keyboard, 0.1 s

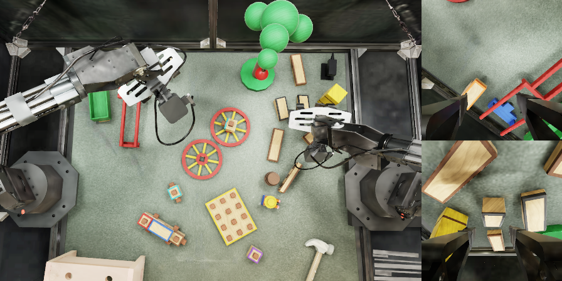R 268 810 215, 1 86 51, -100 0 2, 43. L -126 700 247, 7 99 13, -78 14 -61, 53. Camera 861, 0 99 15, 100 0 0

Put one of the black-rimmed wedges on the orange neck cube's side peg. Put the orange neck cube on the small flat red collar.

L> f10 w19 i1 e7 j2 z2
